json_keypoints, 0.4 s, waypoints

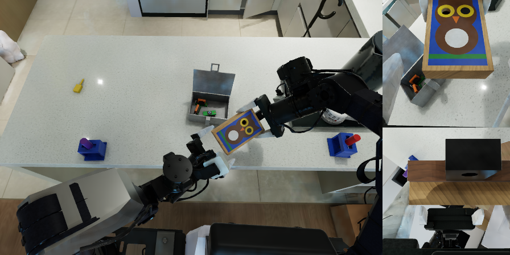R 344 -73 159, -3 68 -73, -66 -56 -49, 76. L 272 8 169, 71 -67 -20, -67 -56 -49, 97. Camera 72 74 691, 43 2 -90, 4 -100 0
{"right": {"points": [348.3, -154.1, 246.7, 376.1, -45.6, 182.2, 312.2, -99.7, 135.2]}, "left": {"points": [186.7, 89.1, 193.0, 233.0, -24.6, 140.2, 311.3, 41.2, 197.9]}}

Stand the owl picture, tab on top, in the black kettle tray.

{"right": {"points": [351.9, -169.4, 255.9, 372.0, -80.2, 173.3, 338.3, -115.0, 146.2]}, "left": {"points": [186.8, 89.2, 194.6, 233.8, -24.1, 141.3, 312.0, 42.7, 199.0]}}
